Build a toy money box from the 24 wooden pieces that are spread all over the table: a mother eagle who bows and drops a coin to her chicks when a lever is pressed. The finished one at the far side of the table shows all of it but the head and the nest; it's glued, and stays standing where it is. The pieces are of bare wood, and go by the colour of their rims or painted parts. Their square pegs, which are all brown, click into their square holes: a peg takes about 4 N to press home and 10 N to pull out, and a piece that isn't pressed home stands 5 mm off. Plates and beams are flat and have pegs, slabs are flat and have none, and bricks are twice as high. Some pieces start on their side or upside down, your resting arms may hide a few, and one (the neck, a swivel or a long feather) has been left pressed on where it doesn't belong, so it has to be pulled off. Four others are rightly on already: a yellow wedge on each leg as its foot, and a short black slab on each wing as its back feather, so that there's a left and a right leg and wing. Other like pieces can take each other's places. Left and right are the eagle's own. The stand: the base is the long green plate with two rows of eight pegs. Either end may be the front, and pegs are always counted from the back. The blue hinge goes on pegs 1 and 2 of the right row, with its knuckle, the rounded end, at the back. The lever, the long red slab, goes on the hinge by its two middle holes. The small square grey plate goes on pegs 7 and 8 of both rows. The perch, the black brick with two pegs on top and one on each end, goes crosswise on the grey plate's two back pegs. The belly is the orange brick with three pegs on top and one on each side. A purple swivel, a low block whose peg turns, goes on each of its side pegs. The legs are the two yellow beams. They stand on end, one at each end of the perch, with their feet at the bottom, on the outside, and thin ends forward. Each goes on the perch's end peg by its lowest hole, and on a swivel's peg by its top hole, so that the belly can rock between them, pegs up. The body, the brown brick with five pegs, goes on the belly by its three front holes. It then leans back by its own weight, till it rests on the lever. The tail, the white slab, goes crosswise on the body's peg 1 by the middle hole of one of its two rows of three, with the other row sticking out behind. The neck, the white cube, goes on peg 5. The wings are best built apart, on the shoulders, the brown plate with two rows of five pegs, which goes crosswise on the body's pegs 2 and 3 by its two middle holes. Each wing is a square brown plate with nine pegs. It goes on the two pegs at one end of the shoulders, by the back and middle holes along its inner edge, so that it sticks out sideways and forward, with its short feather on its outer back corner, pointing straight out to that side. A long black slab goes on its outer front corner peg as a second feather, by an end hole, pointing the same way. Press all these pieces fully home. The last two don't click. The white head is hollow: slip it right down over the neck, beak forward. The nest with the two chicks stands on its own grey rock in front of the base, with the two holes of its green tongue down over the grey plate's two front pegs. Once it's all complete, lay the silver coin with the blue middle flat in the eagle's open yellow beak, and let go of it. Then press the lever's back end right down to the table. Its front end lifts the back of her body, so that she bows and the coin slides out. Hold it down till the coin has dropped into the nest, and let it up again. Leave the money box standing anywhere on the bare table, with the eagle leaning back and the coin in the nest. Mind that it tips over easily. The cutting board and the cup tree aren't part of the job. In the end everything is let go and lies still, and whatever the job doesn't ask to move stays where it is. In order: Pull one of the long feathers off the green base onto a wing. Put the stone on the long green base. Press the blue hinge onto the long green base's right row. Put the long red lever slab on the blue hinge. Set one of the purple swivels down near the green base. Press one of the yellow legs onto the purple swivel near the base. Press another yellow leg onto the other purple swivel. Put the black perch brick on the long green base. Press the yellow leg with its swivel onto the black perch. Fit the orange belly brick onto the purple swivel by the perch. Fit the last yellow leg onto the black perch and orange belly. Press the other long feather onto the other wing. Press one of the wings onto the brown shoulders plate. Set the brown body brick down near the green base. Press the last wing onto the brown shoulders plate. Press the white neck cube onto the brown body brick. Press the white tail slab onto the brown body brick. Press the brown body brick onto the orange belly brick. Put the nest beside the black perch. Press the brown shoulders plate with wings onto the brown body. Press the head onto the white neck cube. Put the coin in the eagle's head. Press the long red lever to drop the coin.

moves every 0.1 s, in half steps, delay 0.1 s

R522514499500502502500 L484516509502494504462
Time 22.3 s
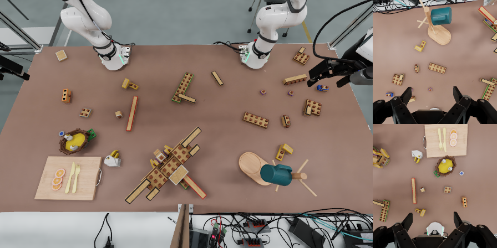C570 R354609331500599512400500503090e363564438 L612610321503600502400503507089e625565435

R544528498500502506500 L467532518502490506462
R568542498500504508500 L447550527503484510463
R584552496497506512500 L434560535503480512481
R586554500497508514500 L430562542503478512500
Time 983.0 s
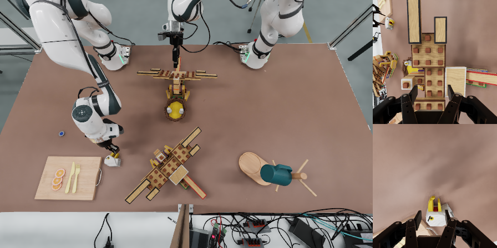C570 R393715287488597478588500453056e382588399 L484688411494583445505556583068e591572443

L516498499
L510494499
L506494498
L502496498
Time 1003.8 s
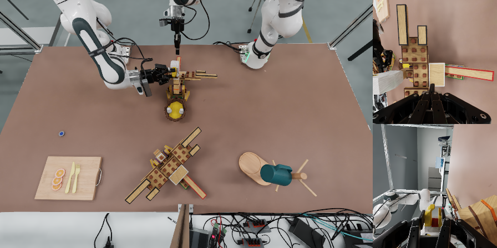C570 R485669386598504519498600491039e379568429 L485683431495583445505556583000e593570450

R511512483
R511512483
R511512483
R511512483
R511514485
R509514488
R506514492
R504510498
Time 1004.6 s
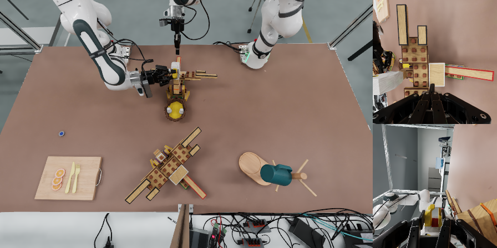C570 R486670384598504518498599490039e380569428 L485683431495583445505556583000e593570450

R502504500
R502496504
R500492504
R498490506
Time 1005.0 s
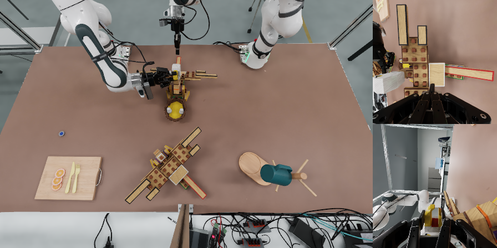C570 R487672383598504518498599490039e381570425 L485683431495583445505556583000e593570450

R498490506
R498490506
R498492506
R498492504
R496494502
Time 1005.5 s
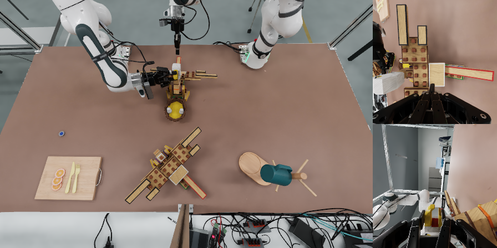C570 R487671383598503519499600490039e381570425 L485683431495583445505556583000e593570450

R496494502
R496494502
R496496502
R496498502
R496500504
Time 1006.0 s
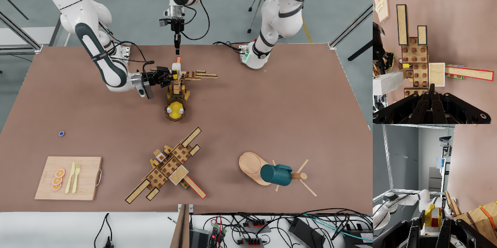C570 R487670383598503519499599490039e381570426 L485683431495583445505556583000e593570450

R496502504
R496504504
R496504502
hold
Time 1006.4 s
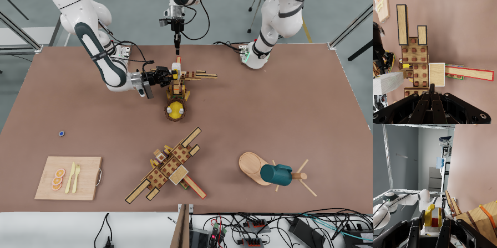C570 R487670383598503519499599490039e381569426 L485683431495583445505556583000e593570450

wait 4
R498502498
R498506498500498502490
R498508496
R500510492
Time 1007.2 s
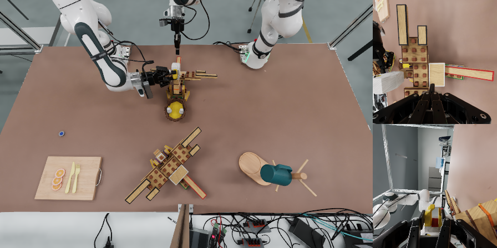C570 R487671384598503519499599490039e381569426 L485683431495583445505556583000e593570450

R503512490
R503514488
R505516486
R505518484
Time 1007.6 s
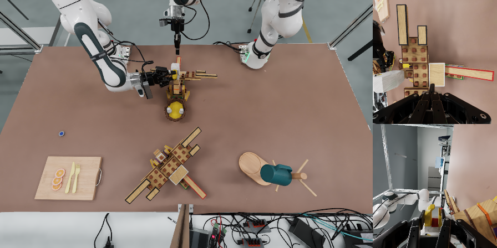C570 R486671384598504519498599490039e380569426 L485683431495583445505556583000e593570450

R507518486
R509516486
R509516488
R509516488
R509516488
R509516488
R509516488
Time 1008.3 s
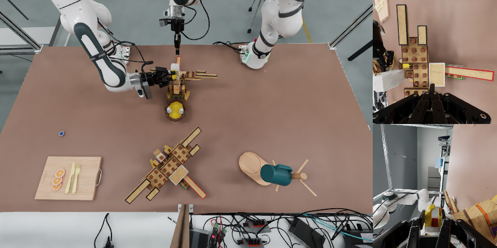C570 R486671383598504519498599489039e380570426 L485683431495583445505556583000e593570450

R509516488
R507516488
R505516488
R503516490
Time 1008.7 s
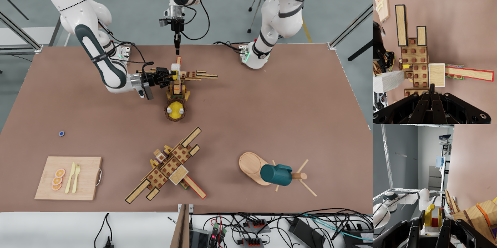C570 R486671383598503520499599490039e381570425 L485683431495583445505556583000e593570450

R501516490
R501516490
R500514492
R502512494
R502508494
R502506496
R502504498
R502502498
hold
R502500500
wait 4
R502498502
R502494502
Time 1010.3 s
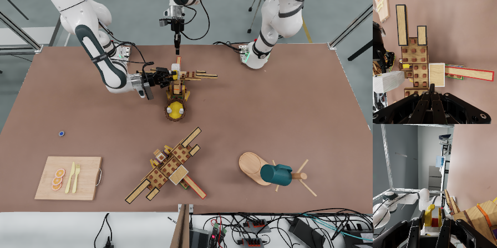C570 R487672383598504520498599490039e381570425 L485683431495583445505556583000e593570450

R502488506
R500486508
R500486508
R500486508
R500486508
R500486508
R500486508
R498486506
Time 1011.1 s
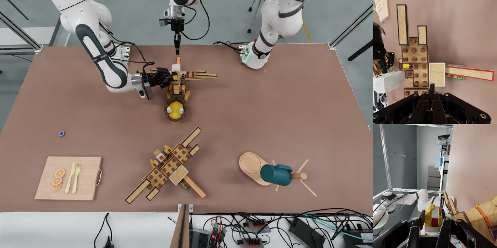C570 R487672383598505520498599489039e381570425 L485683431495583445505556583000e593570450

R496488504
R496490502
R494494500
R496496498
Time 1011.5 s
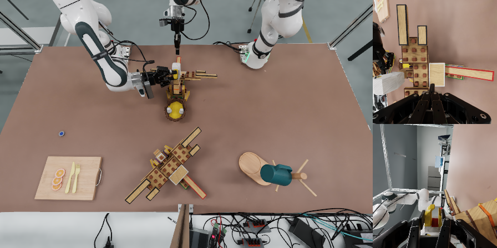C570 R487671384598504520498599490039e381569426 L485683431495583445505556583000e593570450

R498498498
R498500496
R498500496
hold
hold
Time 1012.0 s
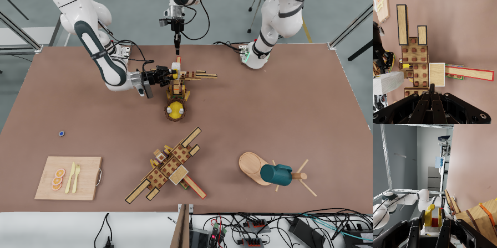C570 R487670384598504519498599490039e380569427 L485683431495583445505556583000e593570450

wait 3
R502502500
R502504500
R502504500
R502506498
R502508498
R502510498
R502510498
R502512496
R502514496
R504514496
R504516496
R504518496
R504520494
R504522494
R504520494
R506520496
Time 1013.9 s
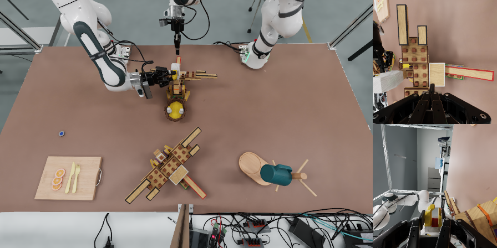C570 R486671383598504518498599490039e380569427 L485683431495583445505556583000e593570450

R506518496
R506518496
R506516496
R506516496
R506514494
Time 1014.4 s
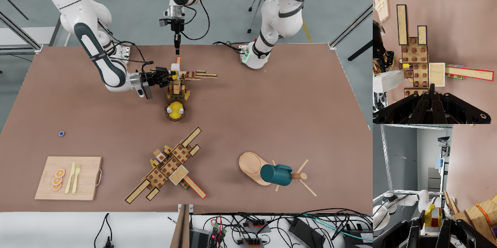C570 R486671383598504518498600491039e380569426 L485683431495583445505556583000e593570450

R504512494
R504508496
R502502500
R500496504
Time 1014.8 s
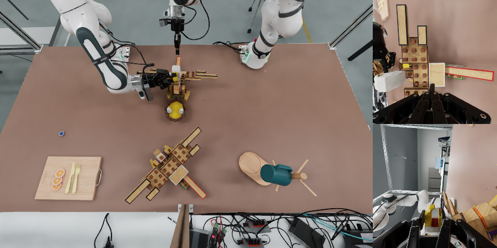C570 R487673382598503518498600491039e381571423 L485683431495583445505556583000e593570450

R500494506
R500494504
R500494504
R498494504
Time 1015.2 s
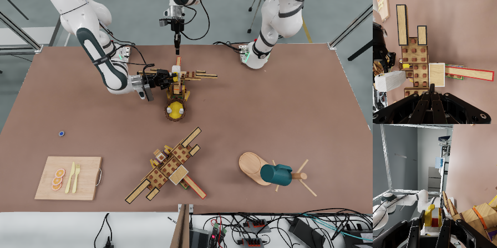C570 R487674382598504519498599490039e382571423 L485683431495583445505556583000e593570450

R498500500
R498506498
R498510494
R499514490
R499520488
R499522486
R499526484
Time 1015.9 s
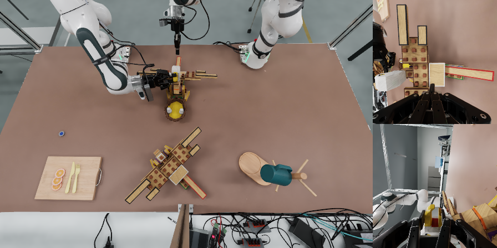C570 R487674381598504520498599489039e382571422 L485683431495583445505556583000e593570450

R499526484
R499524484
R499522486
R499520488
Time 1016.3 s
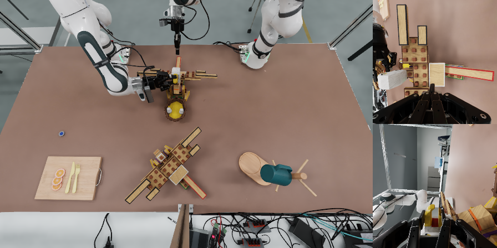C570 R487676380598504520498599489039e382572421 L485683431495583445505556583000e593570450

R499518488
R499516490
R500514492
R500512494
